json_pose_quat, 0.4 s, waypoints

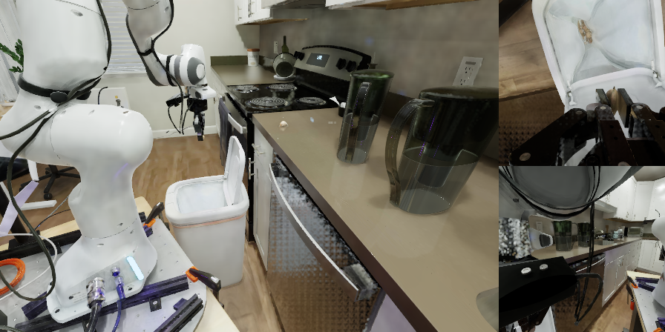R 416 372 -33, -2 -1 -100, 62 79 -2, 16. Camera -15 -499 349, 55 69 -48, 78 -62 0
{"arm": {"position": [0.416, 0.372, -0.033], "rotation": [0.010, -0.327, -0.945, 0.008], "gripper": 0.016}}

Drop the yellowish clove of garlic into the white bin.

{"arm": {"position": [0.409, 0.378, -0.039], "rotation": [0.000, -0.307, -0.952, 0.001], "gripper": 0.000}}
